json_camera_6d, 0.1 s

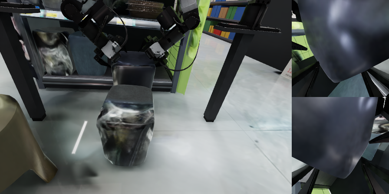R 7 -185 678, -70 44 56, -64 -73 -23, 98. L -131 -179 652, 46 43 77, -67 75 -2, 98. Camera 385, 9 -84 -53
{"right": {"position": [0.007, -0.185, 0.678], "rotation": [-0.311, 0.518, -0.797, -0.640, -0.734, -0.227], "gripper": 0.098}, "left": {"position": [-0.131, -0.179, 0.652], "rotation": [0.583, 0.507, -0.635, -0.666, 0.745, -0.017], "gripper": 0.098}}

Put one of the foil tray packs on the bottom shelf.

{"right": {"position": [0.011, -0.213, 0.654], "rotation": [-0.352, 0.489, -0.798, -0.601, -0.771, -0.208], "gripper": 0.093}, "left": {"position": [-0.121, -0.211, 0.632], "rotation": [0.584, 0.497, -0.642, -0.641, 0.767, 0.010], "gripper": 0.093}}
